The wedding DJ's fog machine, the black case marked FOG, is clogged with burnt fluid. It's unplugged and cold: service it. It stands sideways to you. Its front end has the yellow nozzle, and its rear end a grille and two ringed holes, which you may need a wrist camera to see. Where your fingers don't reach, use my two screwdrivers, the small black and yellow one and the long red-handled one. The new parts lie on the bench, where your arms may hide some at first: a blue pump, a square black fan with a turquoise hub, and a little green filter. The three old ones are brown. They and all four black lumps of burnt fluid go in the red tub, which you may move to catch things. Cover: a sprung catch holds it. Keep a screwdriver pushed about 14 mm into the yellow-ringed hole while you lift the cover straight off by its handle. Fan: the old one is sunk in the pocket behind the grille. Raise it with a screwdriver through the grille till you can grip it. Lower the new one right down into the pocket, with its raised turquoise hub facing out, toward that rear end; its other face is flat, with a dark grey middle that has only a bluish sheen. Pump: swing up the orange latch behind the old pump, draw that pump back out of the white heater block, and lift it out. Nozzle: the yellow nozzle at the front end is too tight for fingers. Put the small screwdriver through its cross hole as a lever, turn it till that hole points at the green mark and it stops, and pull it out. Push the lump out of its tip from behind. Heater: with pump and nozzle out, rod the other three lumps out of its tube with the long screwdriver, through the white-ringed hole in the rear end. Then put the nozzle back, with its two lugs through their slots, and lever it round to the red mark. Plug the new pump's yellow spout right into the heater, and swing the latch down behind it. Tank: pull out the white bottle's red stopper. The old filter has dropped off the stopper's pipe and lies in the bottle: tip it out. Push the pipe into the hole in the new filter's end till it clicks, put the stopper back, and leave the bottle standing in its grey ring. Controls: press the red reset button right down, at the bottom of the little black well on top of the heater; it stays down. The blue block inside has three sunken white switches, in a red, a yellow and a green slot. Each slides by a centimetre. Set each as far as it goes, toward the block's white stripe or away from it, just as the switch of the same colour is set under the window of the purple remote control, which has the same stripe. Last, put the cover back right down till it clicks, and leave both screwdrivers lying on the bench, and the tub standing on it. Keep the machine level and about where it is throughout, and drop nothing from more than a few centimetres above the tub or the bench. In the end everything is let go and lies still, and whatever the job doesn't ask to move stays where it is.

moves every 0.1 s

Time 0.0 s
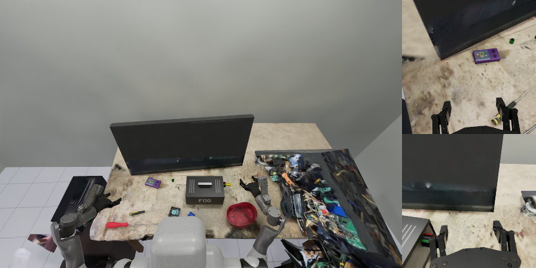C545 R573736396474525593596501527073e559765276 L386741371532557575592498462072e386744259

R482485504501495502462
R463469508501490505462
R454458511503487505474
R455457511503487505493
R455460510502487505500
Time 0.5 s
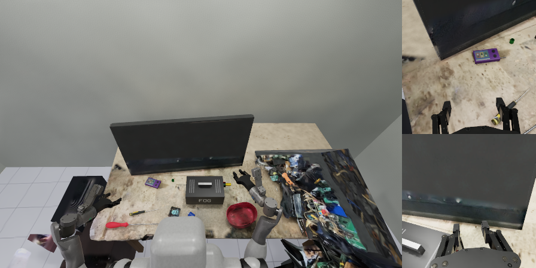C545 R557723399458521588591508542036e563763287 L386741371532557575592498462072e386744259

R455462509502486504500
R453465506502485504500
R453467504501486504500
R457476500500487503500
R462482497500488502500e507491517
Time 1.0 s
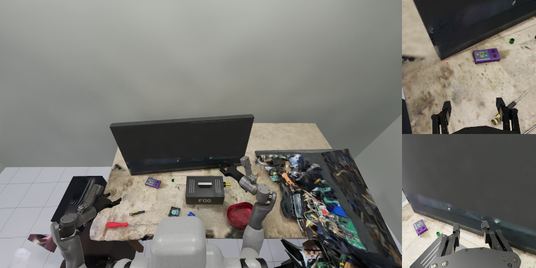C545 R532706401434515574575514564036e566758304 L386741371532557575592498462072e386744259

R466487496500489502500e509492512
R481493498500494501500
R479500496497493499500
R471503493495490498500
R479506496496493497500
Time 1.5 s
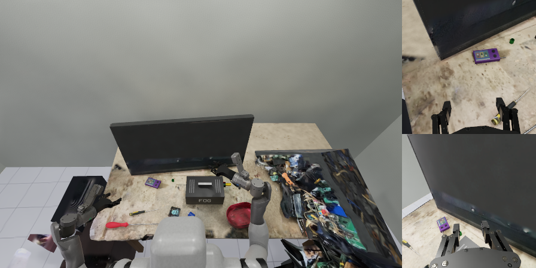C545 R519703398423516562564517575036e575754307 L386741371532557575592498462072e386744259

R489518500493496494500
R491527500490496493500
R502535503489500490500
R510537503488503491500
R512532503490503492500
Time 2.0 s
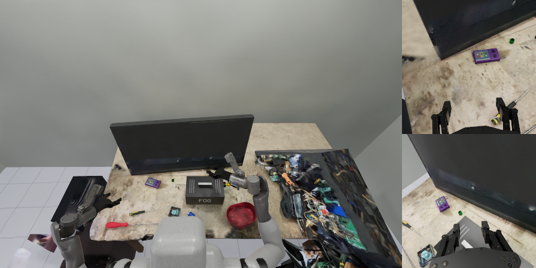C545 R516715398424534555564522574036e591744306 L386741371532557575592498462072e386744259

R517529501491505493500
R522528499490507493500
R521526498491506494500e525479488
R522524496491507495500
R527525495490509495500
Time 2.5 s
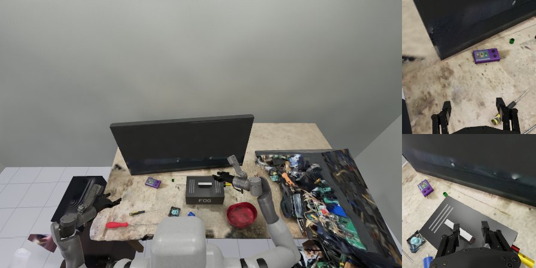C545 R527730397435552556575528561036e603735300 L386741371532557575592498462072e386744259

R525522495491508495500e517483486
R527520495492508495500e517483486
R529521493491509496500
R527520493492509497500
R528519492492509496500e518474482
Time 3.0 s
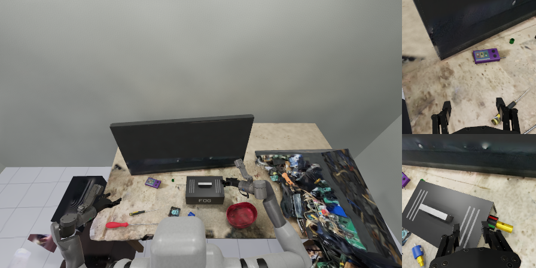C545 R540740394447564556584531544036e610728292 L386741371532557575592498462072e386744259

R529519490491510496500e523462481
R531520490492510494500
R528520487492509495500
R528519485492509495500e515459482
R528517486492509495500e514453484
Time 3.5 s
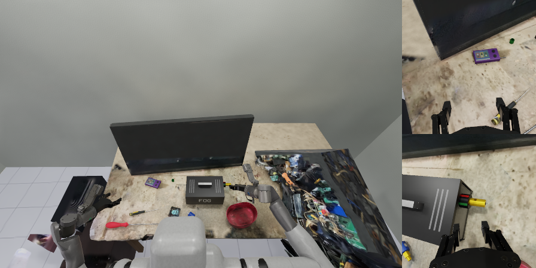C545 R555748389462575554592530524036e618712283 L386741371532557575592498462072e386744259

R528518482492508494500
R529518480493508493500
R527519479492508493500
R523518477493508496500e498516484
R524515476494508494500e497513482
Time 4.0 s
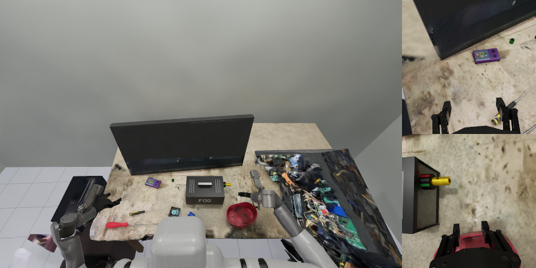C545 R569756379479585549598521506036e620706276 L386741371532557575592498462072e386744259

R524515474493508494500
R513509484496504497500
R513507484497504496500
R520509478496506494500e498502484
R520511475495507494500e498499481
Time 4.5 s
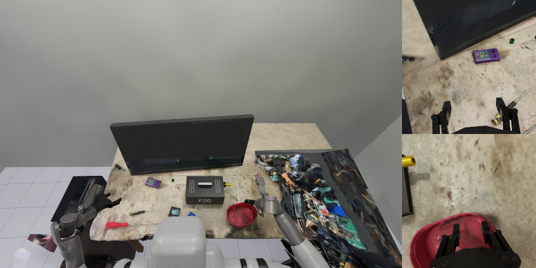C545 R579761369492590543599512494036e618710268 L386741371532557575592498462072e386744259

R515510481496505495500
R511508484497503497500
R512506485497504497500e500493489
R511505487497504497500e501488491
R509505488497502497500
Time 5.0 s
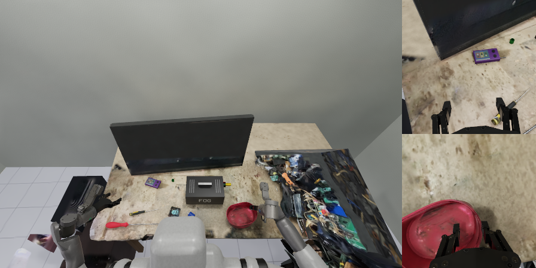C545 R586765361501592538599505486036e618708263 L386741371532557575592498462072e386744259

R507505491498502497500
R505503493
R504502494499501499500e501487495
R505502495499502498500e502483496
R505504493498501498500
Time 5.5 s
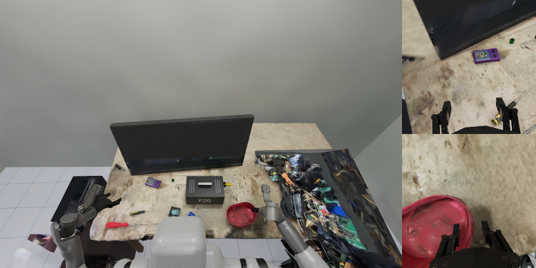C545 R588766358505593537599502483036e618706261 L386741371532557575592498462072e386744259

R504503494499501498500
R504501496
R501500498e501492499
Re502491500
hold
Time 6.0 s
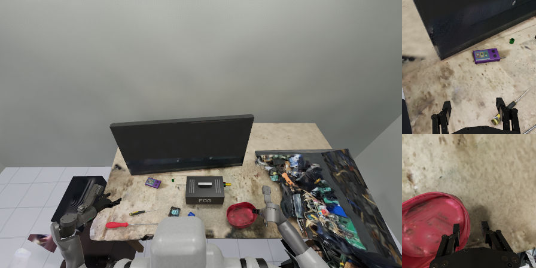C545 R590767356507593536598500482036e618704259 L386741371532557575592498462072e386744259

hold
hold
hold
R500504502506499499500
R500507503513498498500
R498511499514498499500
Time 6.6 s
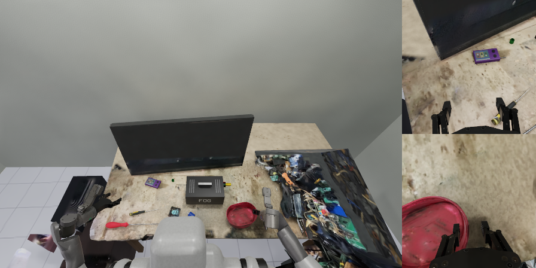C545 R590768358509588547599499484036e615707253 L386741371532557575592498462072e386744259

R497511499513499499500
R497512499508500500500e488512480
R496512498504500500500
R498512498
R498512498
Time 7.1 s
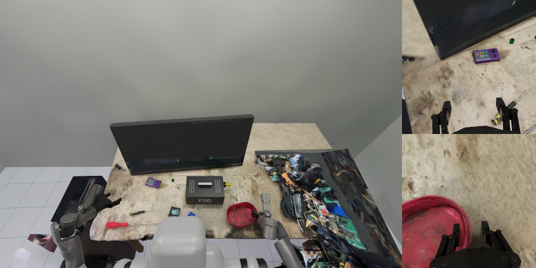C545 R590774358509582557599499485036e610712245 L386741371532557575592498462072e386744259

R499508499500500501465
R501504499499500501465
R502502499499501500478
R502501499
R500501511500493500500
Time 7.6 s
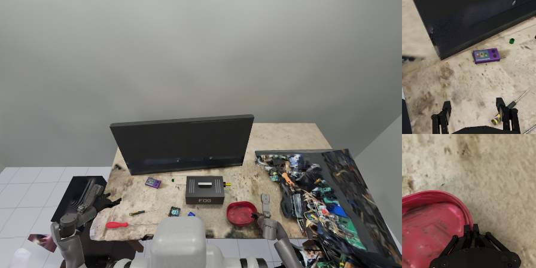C545 R589775359507582557599500488005e611712246 L386741371532557575592498462072e386744259

R499501523500486500500
R502501528500484499497
R502501529499484499497
R501501528499484499497
R500500528500484499497
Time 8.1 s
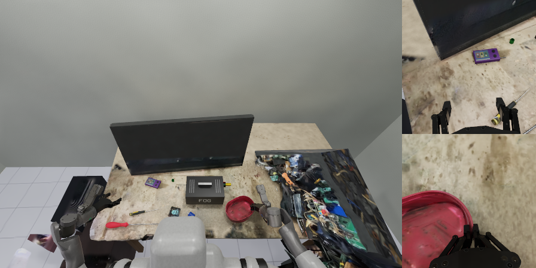C545 R587775373489582557598500518005e617705260 L386741371532557575592498462072e386744259

R497501528500484499497
R497501529500484499497
R496501528499484499497
R496501527499485499497
R493501527500484499497
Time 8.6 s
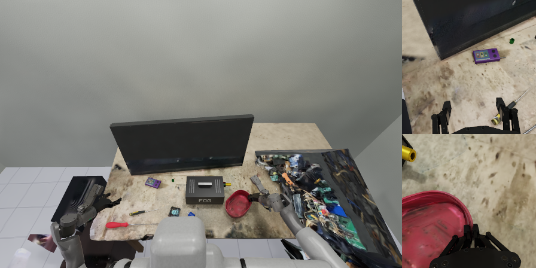C545 R582774387473582551589501546005e620693280 L386741371532557575592498462072e386744259

R492501526500484499497
R492502526500484499497
R491502526500484499497
R489502524499484499497
R488502524499484499497
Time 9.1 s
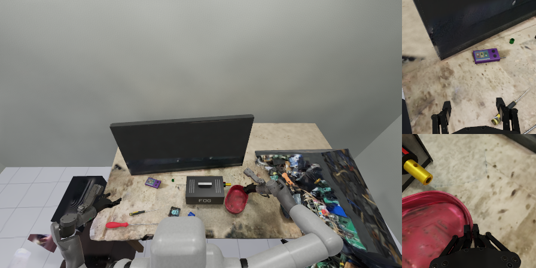C545 R576774399458581540570501571005e616684302 L386741371532557575592498462072e386744259

R486502524500484499497
R485502523501485499497
R485502520500487499497
R487502518500488499497
R488501516501490499497
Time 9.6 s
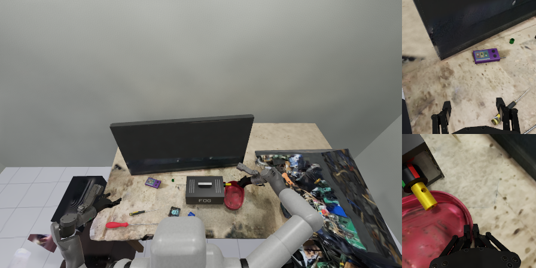C545 R567775409450582528549500587005e607682319 L386741371532557575592498462072e386744259

R489501513500491499497e495525511
R494501508500496500531
R498501504500501501531
R502495501500501500524
R501489502501500500506
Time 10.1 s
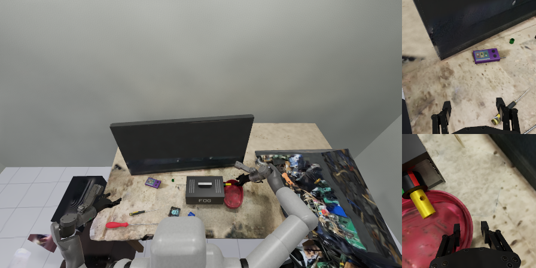C545 R565774411449582525544500590034e606688321 L386741371532557575592498462072e386744259

R501481501
R502478500
R504473500e503486494
R505471499e503485493
R504481500
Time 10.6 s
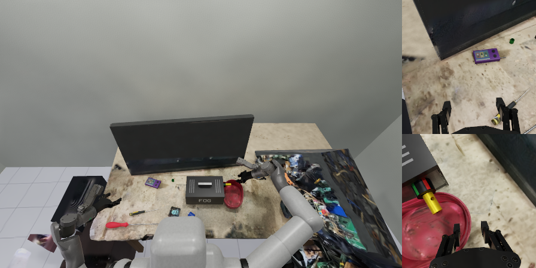C545 R567764410449582525544500590034e608683318 L386741371532557575592498462072e386744259

R502493501
hold
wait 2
R496490491502506503500
R492481482505512507500
R489474478507513509500
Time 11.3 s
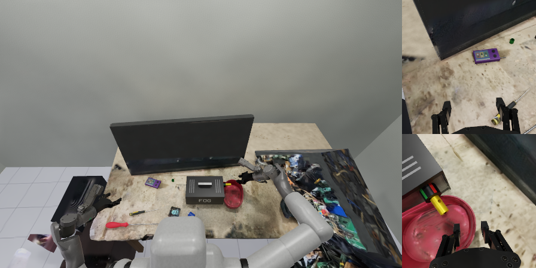C545 R566758406448578535554499584034e613684307 L386741371532557575592498462072e386744259

R487474478508513508500
R487473478508513508500
R487474477507513509500
R489474478507513509500
R489474477507513508500
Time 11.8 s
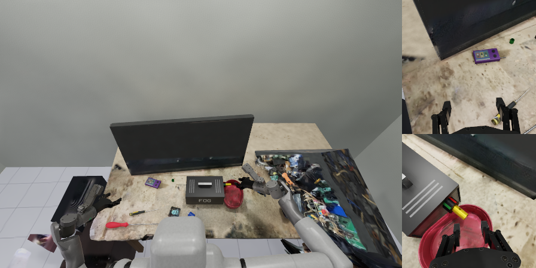C545 R561746395450565557574498567034e620691283 L386741371532557575592498462072e386744259

R489474477508513508500
R488474477508513508500
R492485486504507505500
R496494495
R500498501
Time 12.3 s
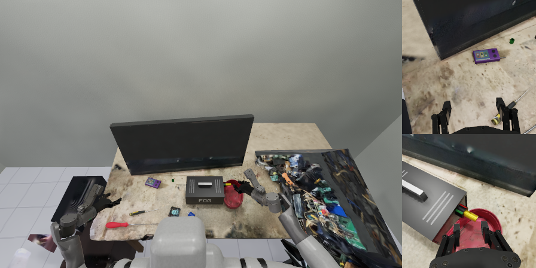C545 R557739388453556568582500557034e620698269 L386741371532557575592498462072e386744259

hold
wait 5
Re500501499
R502500501e500502499
R504500501501500501500e500503498
R505500502501500502500e499505497
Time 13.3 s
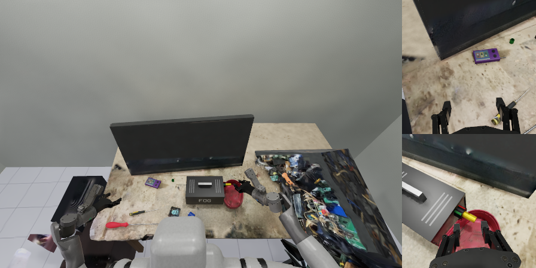C545 R558738389452555569582500557034e620699269 L386741371532557575592498462072e386744259

R506500503501500503500e499507498
R506499504501500503500e499509498
R506499505501500504500e499511499
R505499505501500505500e498512500
R504499505502499505500e498514500
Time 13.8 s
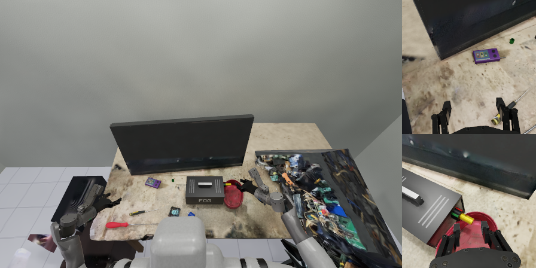C545 R561738391449551569582505557034e619704269 L386741371532557575592498462072e386744259

R502499506502498505500e498516502
R499499506502497506500e497518505
R495499507502496506500e497519507
R491500507502495507500e496519510
R487499508502494507500e496519513
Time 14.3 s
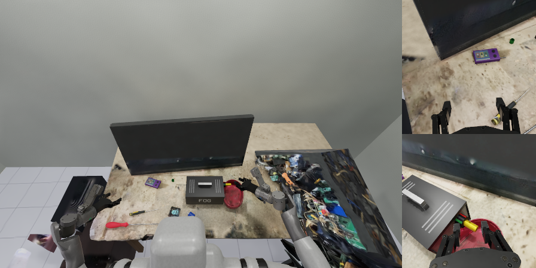C545 R559739393440544567577511562034e618712271 L386741371532557575592498462072e386744259

R483500508502492506500e496519516
R477499508503491506500e495518520
R473499507503490505500e495516523
R469499506502488504500e494514526
R467497505502487503500e494512529
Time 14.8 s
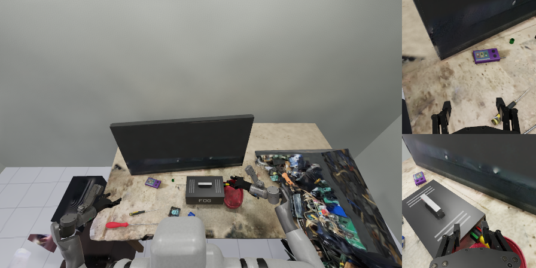C545 R546740396425536555563516576034e615720282 L386741371532557575592498462072e386744259

R464496504503486502500e493509531
R463496503503485501500e493505533
R463497502502484499500e493501534
R464497500502484497500e492497535
R466497499503485496500e492494534
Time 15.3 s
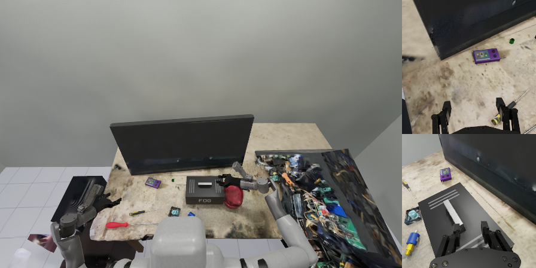C545 R528740396413536534540512591034e612721298 L386741371532557575592498462072e386744259

R470498498503485494500e492491532
R474499497503485493500e492487531
R478498497503486492500e493484530
R482500497502487491500e493483527
R486500497502488491500e493481525
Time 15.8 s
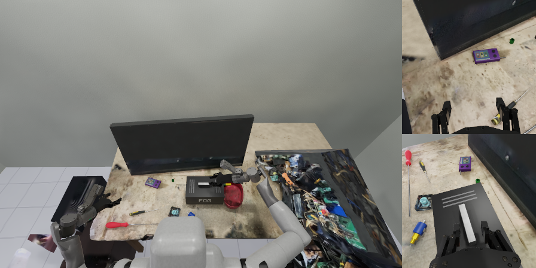C545 R517741394413547513518505598034e608715312 L386741371532557575592498462072e386744259

R491501498502489490500e493481521
R495501499502491490500e494481518
R498500500502492491500e495481515
R500501500502493492500e496483512
R502500501502495493500e496485510
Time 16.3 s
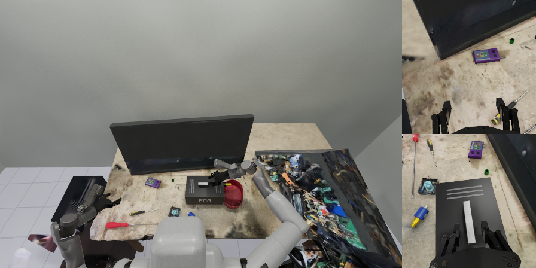C545 R516741394420560503505501600034e605706320 L386741371532557575592498462072e386744259

R502500500501496494500e497488507
R502500500501497495500e498491505
R501501500501498497500e498494503
Re499497501
hold
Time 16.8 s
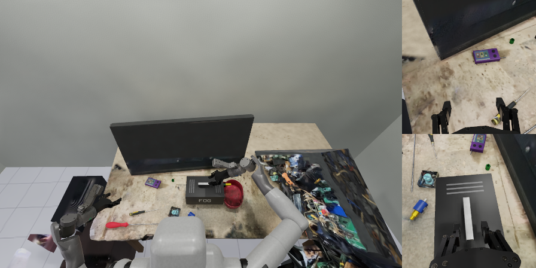C545 R517742394423564502502499600034e605703322 L386741371532557575592498462072e386744259

hold
hold
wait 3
L500500500500500500460
L500500500500500500460
L500500500500500500465
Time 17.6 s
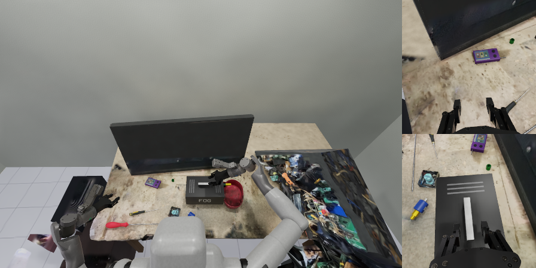C545 R517742394423564501501499600034e605703322 L386741371532557575592498462041e386744259

L500500500500500500484
L500500500500500500494
hold
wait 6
L503500502500502500500e498499501
L513502507500506502500e494496506
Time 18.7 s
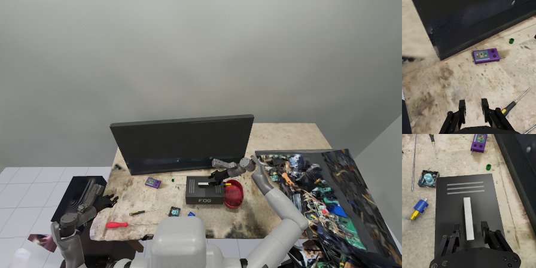C545 R517742394423564501501499600034e605703322 L386741371532557575592498461026e386744259

L527505513500513504500e489492511
L538508517499519506500e483487517
L545513517498523507500e479481521
L549518513498526508500e478477523
L547525507496527509500e478473523
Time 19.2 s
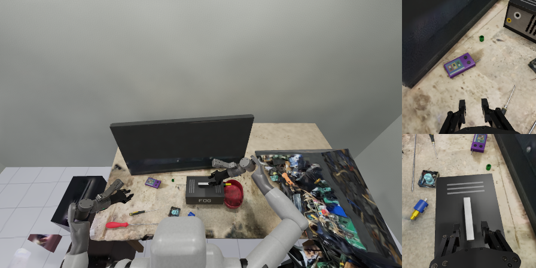C545 R517742394423564501501499600034e605703322 L408747379551564557570508429026e376735268

L542531500495527510500e478468524
L534535493494525510500e479465522
L522538486492523510500e482464519
L510538481491520510500e485463517
L500536478492517509500e488464513
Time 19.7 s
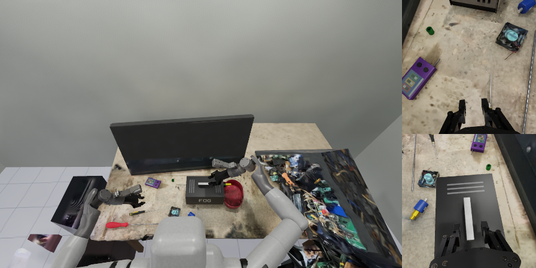C545 R517742394423564501501499600034e605703322 L421764373557578526533507406026e367718278

L493531478492513508500e491468509
L488526480493509507500e494473507
L488518484495507505500e496479504
L492511490497504503500e498487503
L496505496e499495501
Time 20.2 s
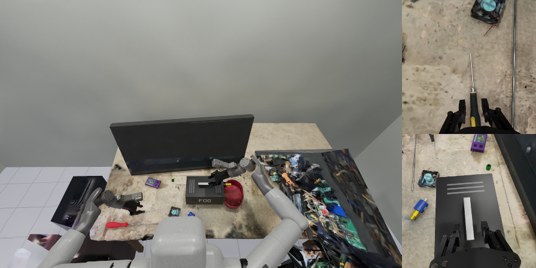C545 R517742394423564501501499600034e605703322 L417774365552584511520501402026e364707280

hold
hold
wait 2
L500505500
L500510500
L501512499
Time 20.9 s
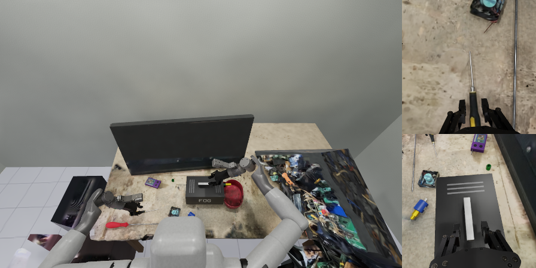C545 R517742394423564501501499600034e605703322 L416777365552585511520501402026e365708280

L501511500e500497503
L501512500e500496504
L500512499
L500507499
L501506500
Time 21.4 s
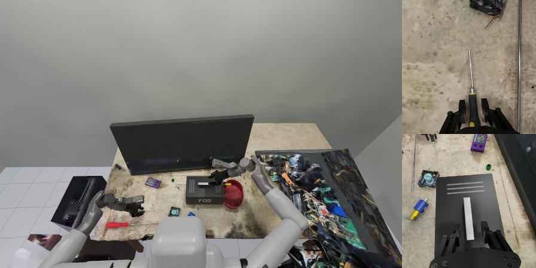C545 R517742394423564501501499600034e605703322 L417782365552585511520501402026e365708281

L500508500
L501506500
L500503501499500500474
L500503501499500500474e499495504
L501501500500500500485e499492503
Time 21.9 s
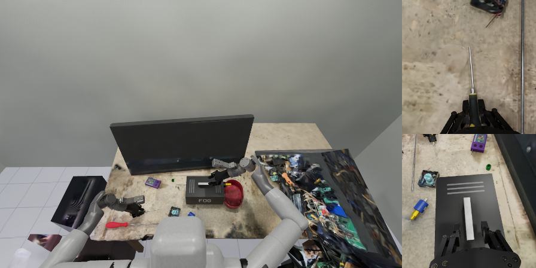C545 R517742394423564501501499600034e605703322 L417784365553584511520500402015e365709282

L499501499500500501485
L500496499500500500485
L500491499
L500487500
L500486500
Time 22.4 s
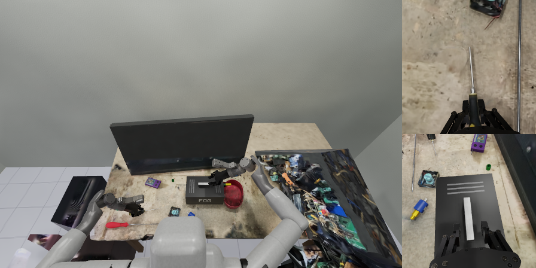C545 R517742394423564501501499600034e605703322 L417780365552584511520500402015e364706282

L500486500
L500486500
L501491500
L501496501
hold
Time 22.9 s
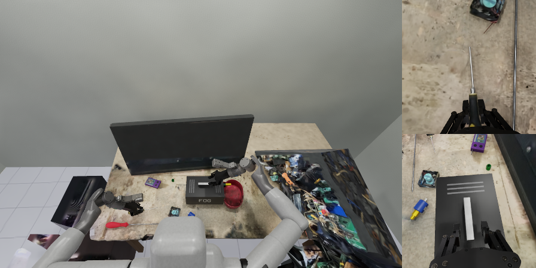C545 R517742394423564501501499600034e605703322 L417777365552585511520500402015e364703282

hold
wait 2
L500499502e500502501
L502501507501499499490e501508502
L504503514502498498490e502515505
L508504520503498497490e504522509
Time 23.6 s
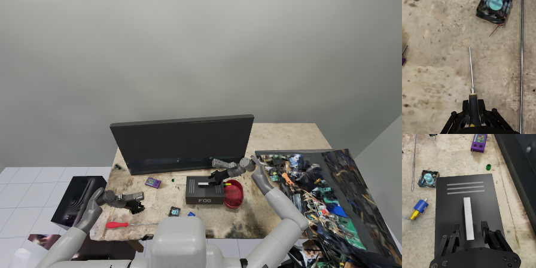C545 R517742394423564501501499600034e605703322 L418777369553584513521502402015e365708284

L514503527505499496490e507527515
L522502533505501496490e510529522
L529500538506503497490e513528531
L536496542507505498490e516524538
L542491543507506499490e519519543
